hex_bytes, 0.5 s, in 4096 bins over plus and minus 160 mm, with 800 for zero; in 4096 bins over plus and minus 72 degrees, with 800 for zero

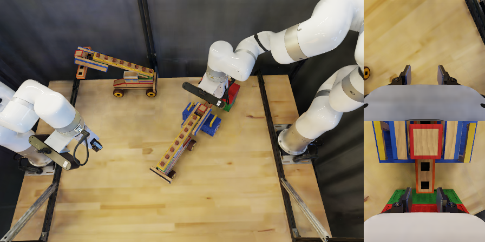R 115 878 541, 0 100 0, -84 0 55, 41. L -344 805 303, 0 100 1, -84 0 55, 48. Camera 988, -2 90 44, 100 2 0

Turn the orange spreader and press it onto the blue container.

7F580C8718008008008D77FE7F67FE80080080071D
